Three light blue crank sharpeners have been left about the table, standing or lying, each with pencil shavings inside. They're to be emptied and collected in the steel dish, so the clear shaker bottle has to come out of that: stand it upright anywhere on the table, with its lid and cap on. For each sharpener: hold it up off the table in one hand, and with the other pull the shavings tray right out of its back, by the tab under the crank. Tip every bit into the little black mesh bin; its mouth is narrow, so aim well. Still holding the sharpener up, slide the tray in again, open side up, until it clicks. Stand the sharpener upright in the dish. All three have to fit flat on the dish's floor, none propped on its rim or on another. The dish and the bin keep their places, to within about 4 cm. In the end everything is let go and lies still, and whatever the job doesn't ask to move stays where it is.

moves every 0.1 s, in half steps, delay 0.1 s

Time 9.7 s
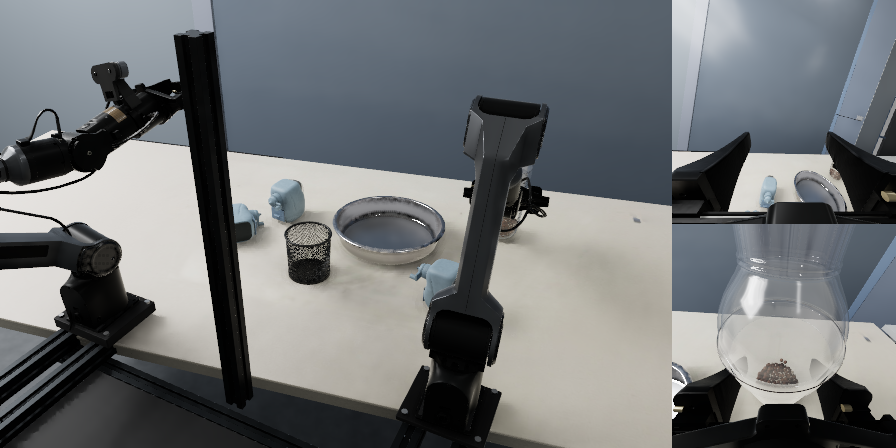C530 R589639519527542587595501470085 L434570496553472580576474441100

R501522490
R503522490495502503490
R501522490495502503490
R501522490495502503490
R500520492
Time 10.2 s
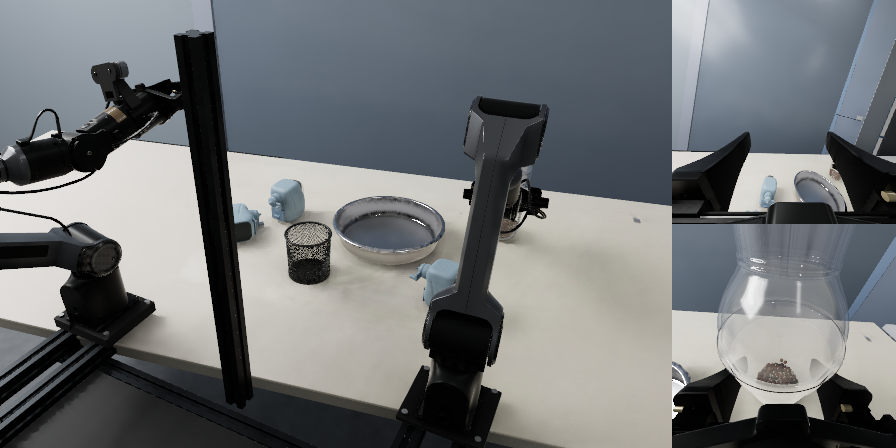C530 R588640519527542587595501470085 L434570496553472580576474441100

R502514494
R503506497
R501506496
R501506496
R501506496
R501506498
R501504498
R501504498
R501504498
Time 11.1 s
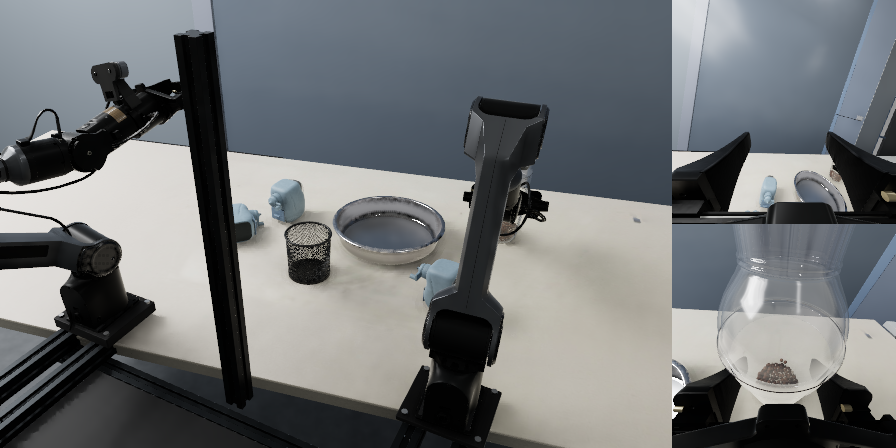C530 R589641518527543586595501470085 L434570496553472580576474441100

R501504498
R501504498
hold
R501504498
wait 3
R500502500498500499515 L500500500500500500490
R498502499500500500515 L500500500500500500490
R498500499500500500513 L500500500500500500495
hold
R490496491 L508510509494500505500
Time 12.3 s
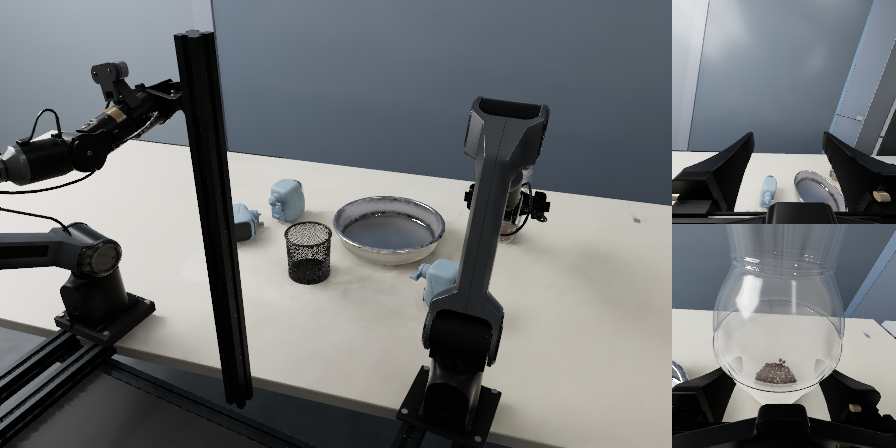C530 R589641518527543586595501469098 L434570496553472580576474441091

R488492479 L515520517491500510500
R480478456 L533546535480502523500
R477464440 L546560548471502531500
R476456436 L559588560462504542500
R475458440 L566606569455506551500
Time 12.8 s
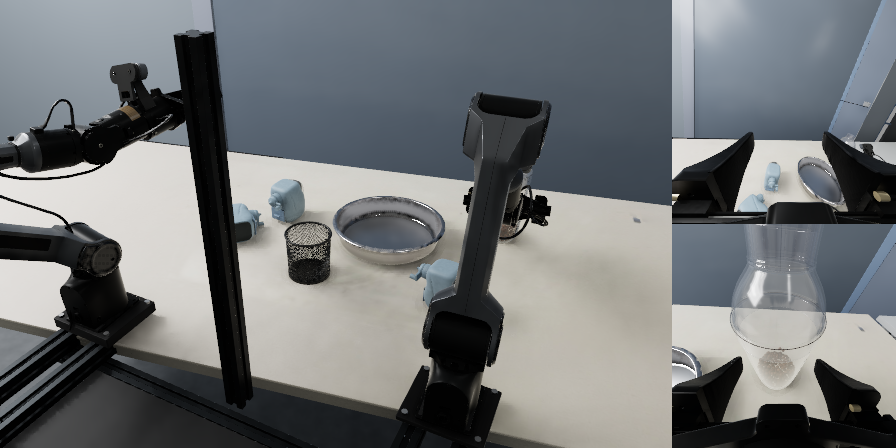C530 R587640509528545585595501468098 L439579501556489582579476443091

R478466455 L570624570448508557500
R480472469 L568632570448510559500
R486482485 L561638565447510561500
R489488494 L556640562447512561500
R492492500 L549640557450510560500
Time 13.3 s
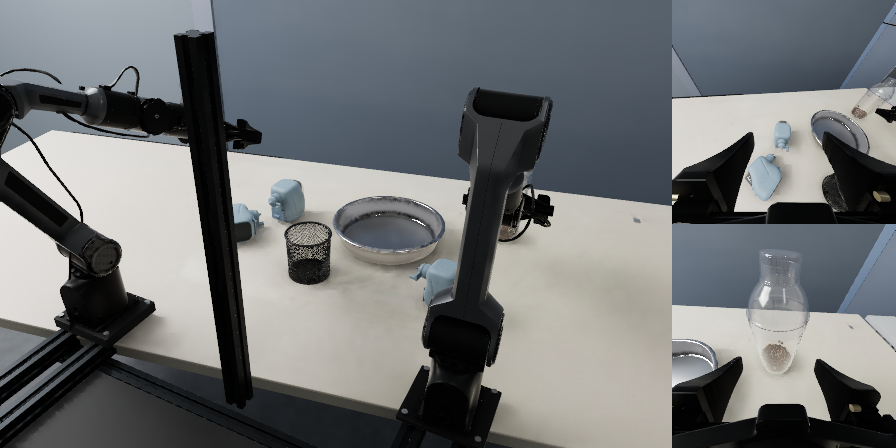C530 R585635501528544585595501468098 L453607515554543573583488446091

R493492502 L541632555455510555500
R493492502 L534610551468506542500
R493492502 L532590544478506529500
R493494502 L527560534491504516500
R495496503 L523538526496502505500
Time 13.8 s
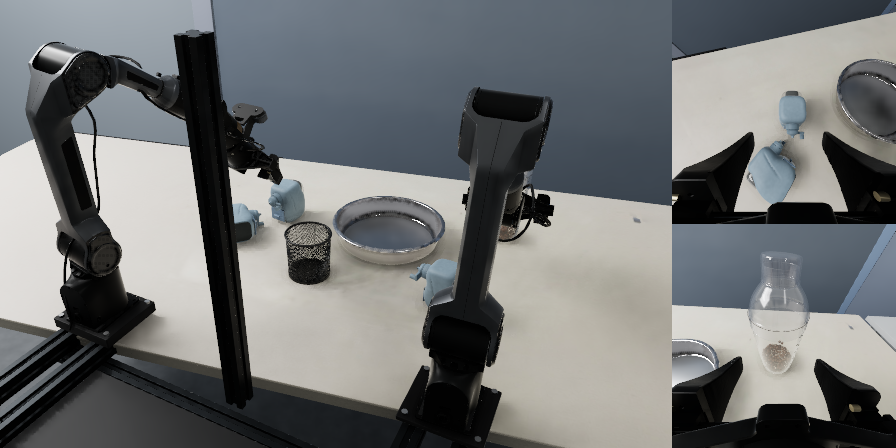C530 R584634501528543586595501469098 L459632526537575554583500444091

R495498503 L517516514
R497498501 L513502511
L512494508
L512492508
L511492506
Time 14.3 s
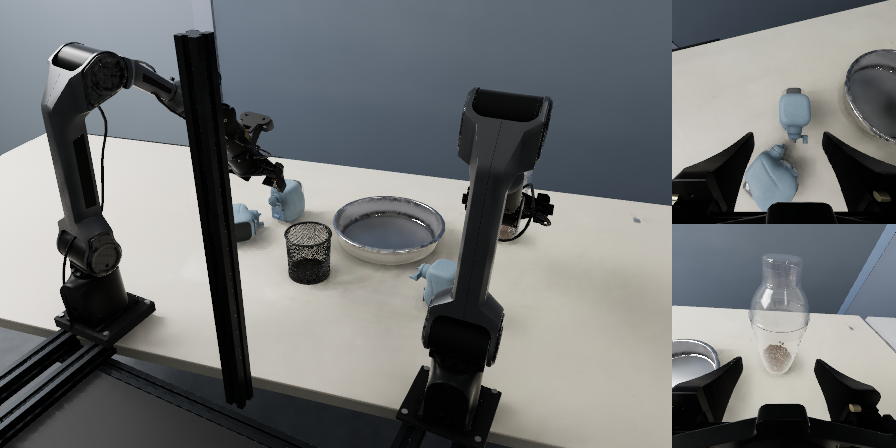C530 R584634501528543586595501469098 L460636528535577552582501443091

L511492506
L510494503
L508496502
L504498501
hold
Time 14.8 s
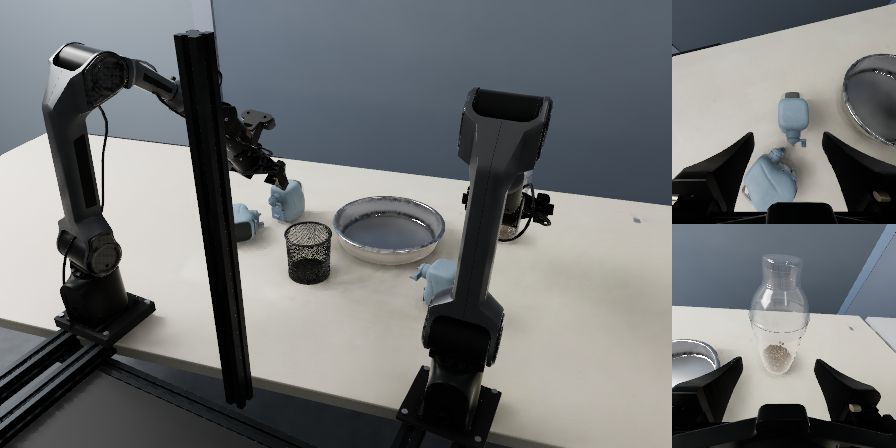C530 R584634501528543586595501469098 L462635529537576553582500443091

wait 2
L515524500
L529546503
L534560517
L533562529
L528554538
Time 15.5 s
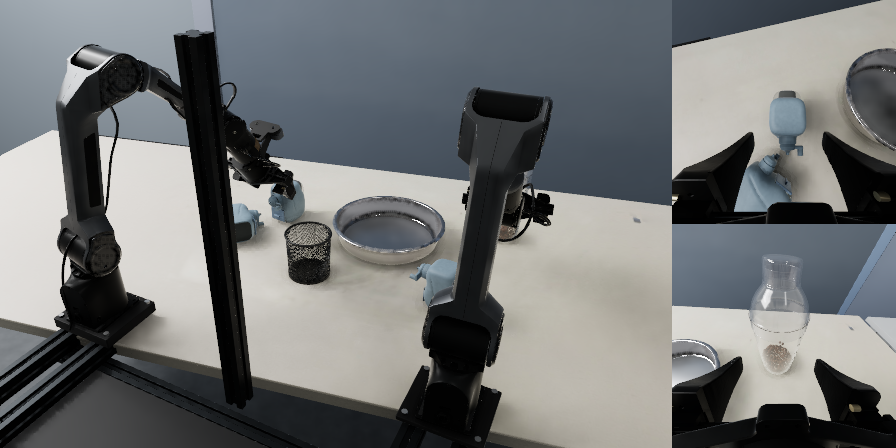C530 R584634501528543586595501469098 L466643530536577553582500443091

L524548537
L520536531
L515530526
L509520519
L503514516
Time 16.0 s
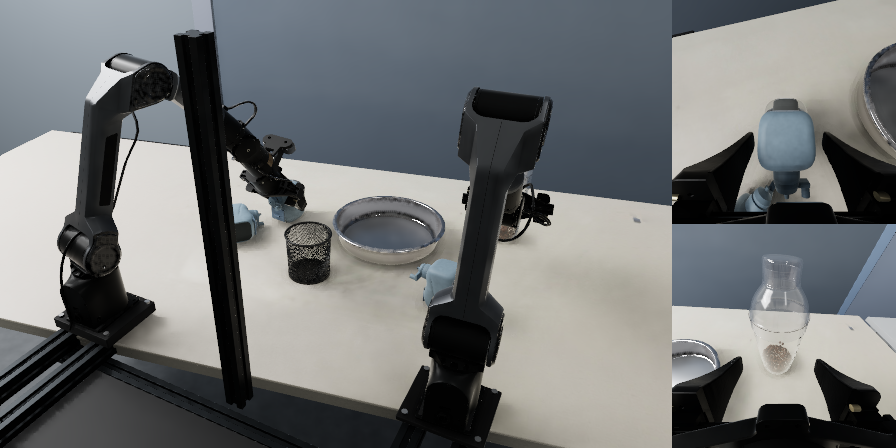C530 R584634501528543586595501469098 L471652536537577553582500443091

L499508510
L498502508
L496500505
L494498505
L494498505
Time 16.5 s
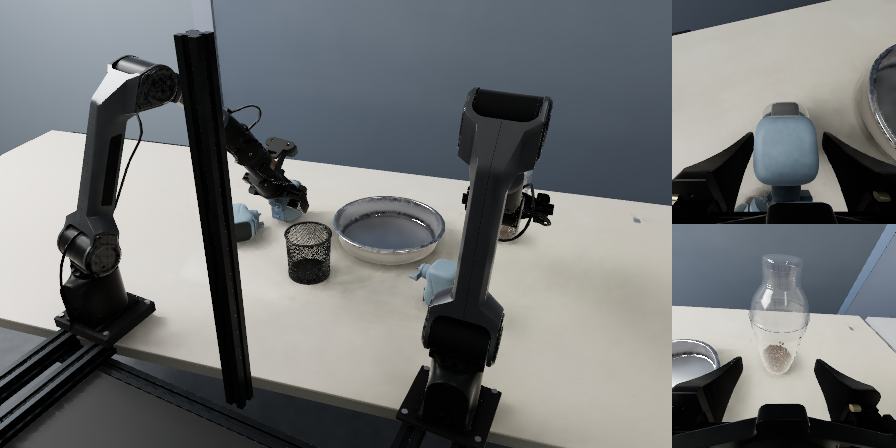C530 R584634501528543586595501469098 L472654537537576553582500443091

L495498503
L497498503
R500500500500500500460 L497498501501500503460
R500500500500500500460 L497500501501500503460
R500500500500500500460 L497500501502500501460
R500500500500500500460 L498500499500498500460
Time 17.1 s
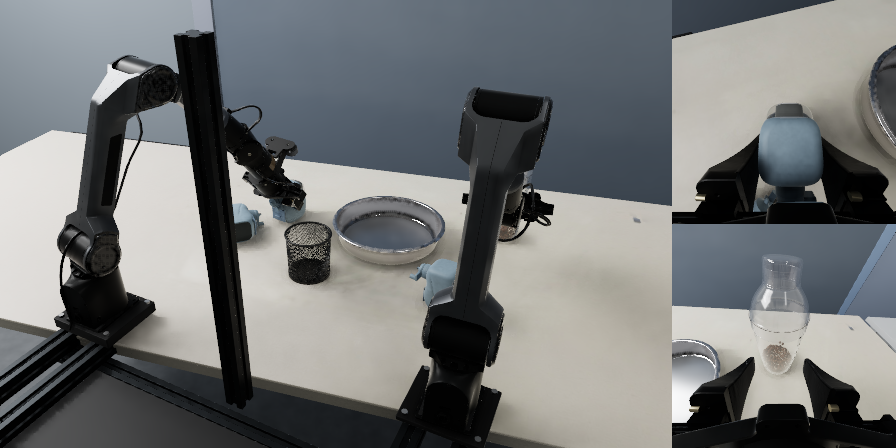C530 R584634501528543586595501469059 L471653537537576554582501443060

R500500500500500500466 L499500497500500500460
R500500500500500500482 L499500497500500500460
R500500500500500500495
hold
hold
